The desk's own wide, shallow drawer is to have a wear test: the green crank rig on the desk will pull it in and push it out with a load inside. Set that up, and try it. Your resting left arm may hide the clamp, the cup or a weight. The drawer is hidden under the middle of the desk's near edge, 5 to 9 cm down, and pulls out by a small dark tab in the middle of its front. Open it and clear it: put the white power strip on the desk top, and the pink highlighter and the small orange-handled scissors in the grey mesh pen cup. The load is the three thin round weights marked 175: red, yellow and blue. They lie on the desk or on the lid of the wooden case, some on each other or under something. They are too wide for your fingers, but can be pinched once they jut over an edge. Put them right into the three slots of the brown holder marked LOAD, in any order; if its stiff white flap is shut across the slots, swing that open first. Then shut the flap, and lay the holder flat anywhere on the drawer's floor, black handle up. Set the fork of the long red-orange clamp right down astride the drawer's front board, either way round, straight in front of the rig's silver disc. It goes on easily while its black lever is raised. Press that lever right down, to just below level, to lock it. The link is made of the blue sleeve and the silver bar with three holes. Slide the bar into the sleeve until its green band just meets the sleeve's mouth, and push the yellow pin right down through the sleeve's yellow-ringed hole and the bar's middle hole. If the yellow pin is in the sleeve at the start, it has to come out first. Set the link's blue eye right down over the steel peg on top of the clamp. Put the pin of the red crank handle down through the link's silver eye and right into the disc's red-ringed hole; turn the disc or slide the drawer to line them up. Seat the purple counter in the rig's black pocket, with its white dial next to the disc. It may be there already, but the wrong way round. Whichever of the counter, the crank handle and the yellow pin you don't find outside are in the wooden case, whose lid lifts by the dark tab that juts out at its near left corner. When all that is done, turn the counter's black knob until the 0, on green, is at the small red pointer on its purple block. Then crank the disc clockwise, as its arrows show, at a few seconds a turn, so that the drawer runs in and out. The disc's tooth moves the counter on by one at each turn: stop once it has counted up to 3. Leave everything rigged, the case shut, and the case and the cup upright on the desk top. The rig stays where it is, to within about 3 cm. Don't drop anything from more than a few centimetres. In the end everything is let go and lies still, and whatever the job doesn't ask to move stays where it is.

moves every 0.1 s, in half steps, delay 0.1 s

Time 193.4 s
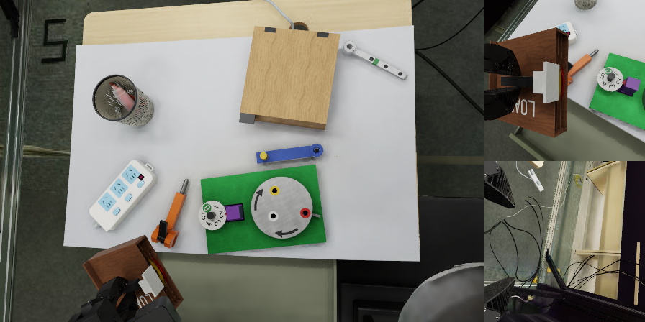C578 R638668334479557579597500525093e623629203 L420670211481596523542529414014e449532158

L513558483483520516490
L518546486487514509490
L522546488488516507490
L512556480483520516490
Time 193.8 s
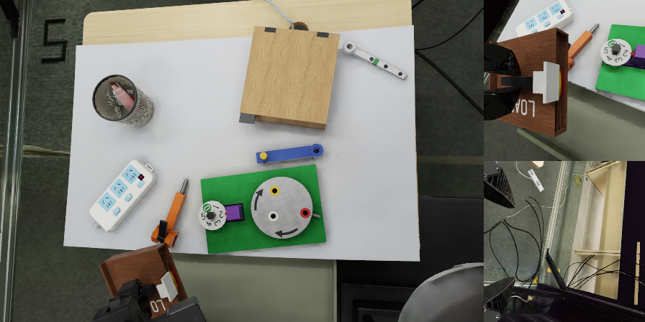C578 R638668334479557579597500525093e623629203 L421681206472595514526522406014e440541163

L513546483487514511490
L519548483485514508490
L510558478481520515490
L513548483487516509490e474564532
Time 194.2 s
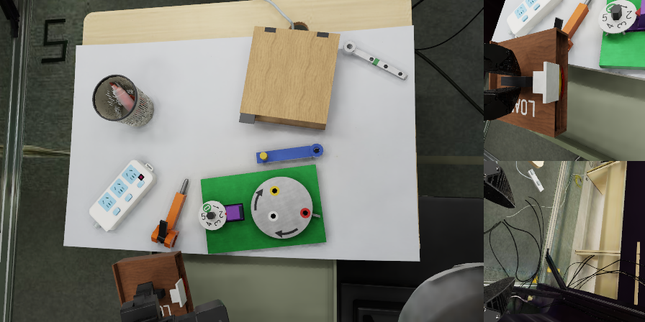C578 R638668334479557579597500525093e623629203 L422690203464593508515514402014e433552170

L518550480485516508490e483570532
L507556475481518515490
L513546483485514510490
L513542489490512506490
